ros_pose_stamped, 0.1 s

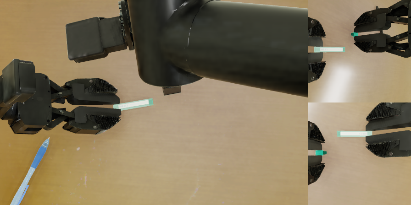R 409 -44 19, -3 13 -99, 97 24 0, 9. L 352 45 16, 17 -75 -64, -98 -22 0, 10. Camera 156 -196 846, 24 20 -95, 9 -98 -18
right_pose: {position: {x: 0.4091, y: -0.0438, z: 0.0188}, orientation: {x: -0.617, y: -0.784, z: -0.043, w: 0.054}}
right_gripper: {position: 0.0093}
left_pose: {position: {x: 0.3520, y: 0.0448, z: 0.0158}, orientation: {x: 0.707, y: -0.566, z: 0.332, w: 0.265}}
left_gripper: {position: 0.0102}

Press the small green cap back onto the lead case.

right_pose: {position: {x: 0.3941, y: -0.0463, z: 0.0240}, orientation: {x: -0.621, y: -0.782, z: -0.028, w: 0.037}}
right_gripper: {position: 0.0054}
left_gripper: {position: 0.0058}
